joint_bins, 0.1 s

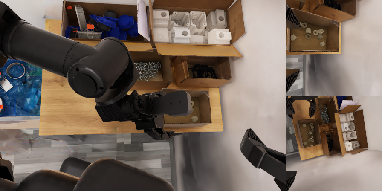R joints -44 -171 -3 -118 -169 68 8, 269 -224 438, 55 10 -83, 16 -99 0, 94. L joints 89 147 104 -128 129 55 45, 298 -95 168, 21 -61 -77, -94 -34 1, 77. Camera 143 50 865, 26 -7 -96, 30 -94 15

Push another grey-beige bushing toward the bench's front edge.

128 128 128 128 128 128 128 253 124 127 126 128 129 126 127 254
